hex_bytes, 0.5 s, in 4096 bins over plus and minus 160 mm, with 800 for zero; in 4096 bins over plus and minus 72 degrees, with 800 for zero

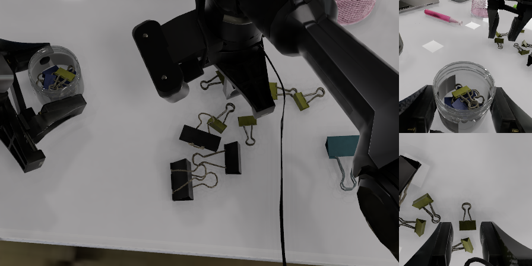R 67 830 366, 1 100 -1, -40 1 92, 26. L -109 825 348, 78 41 47, 52 -2 -85, 49. Camera 853, 5 94 33, 100 -5 0

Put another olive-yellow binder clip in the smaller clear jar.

8007FD8327FB801800B5C800800800800800800833
